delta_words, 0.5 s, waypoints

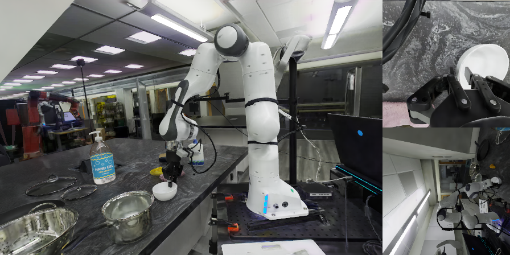R -123 399 857, -12 98 -15, -58 -19 -79, 29. Camera 443, -1 15 99, 100 8 0

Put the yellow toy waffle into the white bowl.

R right 2 up 47 away 13 tipaway 0 close 1
